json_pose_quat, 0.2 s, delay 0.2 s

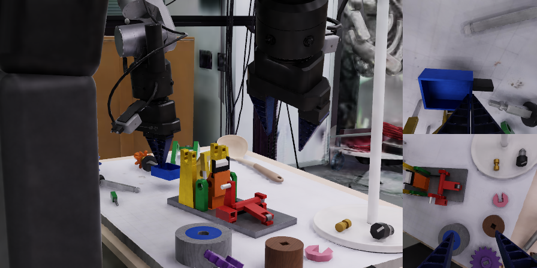R 250 -227 203, 33 42 -84, 39 -87 -28, 55. L 262 247 50, 7 2 -100, -37 93 -1, 3. Camera -261 -909 385, 47 86 -21, 88 -48 0
{"right": {"position": [0.250, -0.227, 0.203], "rotation": [0.186, -0.946, -0.167, -0.208], "gripper": 0.055}, "left": {"position": [0.262, 0.247, 0.050], "rotation": [0.034, -0.188, 0.982, 0.002], "gripper": 0.003}}

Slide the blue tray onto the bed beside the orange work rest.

{"right": {"gripper": 0.056}, "left": {"position": [0.250, 0.238, 0.063], "rotation": [0.032, -0.227, 0.973, 0.002], "gripper": 0.000}}
